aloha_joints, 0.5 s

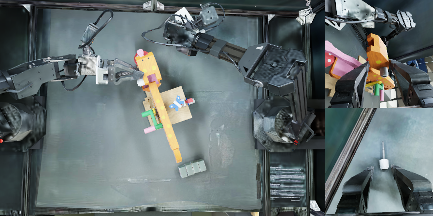R joints -34 41 -10 -35 82 135, 341 -174 18, 31 -58 -76, -91 -42 -5, 34. L joints 32 -7 45 -132 40 78, 138 38 233, 4 -99 -14, -41 -14 90, 39. Camera 10 10 846, 5 -6 -100, 1 -100 6
[0.566, -0.126, 0.794, -2.303, 0.697, 1.369, 0.62, -0.598, 0.716, -0.182, -0.612, 1.439, 2.361, 0.53]

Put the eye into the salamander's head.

[0.566, -0.126, 0.794, -2.303, 0.697, 1.369, 0.00, -0.602, 0.723, -0.171, -0.612, 1.438, 2.362, 0.54]
